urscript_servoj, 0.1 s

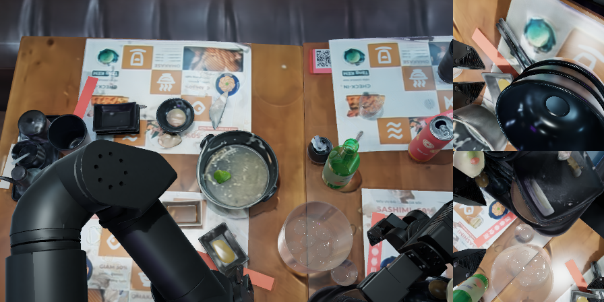R joints -64 -83 64 -154 6 29 91, 267 -218 225, 0 -1 -100, 74 67 0, 59. L joints 82 173 43 -139 -60 -2 -84, 237 27 74, 54 -4 -84, 73 52 45, 18. Camera 144 51 1057, 34 1 -94, 2 -100 0
servoj([-1.1120, -1.4442, 1.1255, -2.6872, 0.1090, 0.5059, 1.5876]) # right
rq_move(115) # right
servoj([1.4245, 3.0192, 0.7544, -2.4288, -1.0402, -0.0345, -1.4731]) # left
rq_move(212) # left

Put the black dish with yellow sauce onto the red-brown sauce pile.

rq_move(112) # right
servoj([1.4519, 3.0289, 0.7632, -2.4078, -1.0408, -0.0527, -1.4847]) # left
rq_move(211) # left
